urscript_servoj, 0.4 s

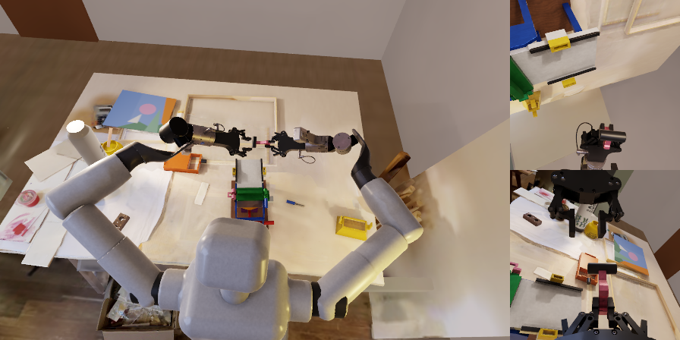R joints 104 48 -102 -75 71 -15 56, 518 -64 293, 14 96 -26, 89 0 46, 10. L joints -137 44 120 -95 95 -18 40, 467 11 347, 31 -79 -53, 93 13 35, 30. Camera -195 -36 1152, 57 1 -82, 6 -100 3
servoj([1.8089, 0.8402, -1.7801, -1.3129, 1.2452, -0.2686, 0.9771]) # right
rq_move(220) # right
servoj([-2.3960, 0.7731, 2.0947, -1.6539, 1.6569, -0.3198, 0.6921]) # left
rq_move(148) # left

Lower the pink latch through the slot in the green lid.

servoj([1.7405, 0.8499, -1.7496, -1.3197, 1.3636, -0.3176, 1.0156]) # right
rq_move(255) # right
servoj([-2.3462, 0.8695, 2.0862, -1.6845, 1.6178, -0.2234, 0.7258]) # left
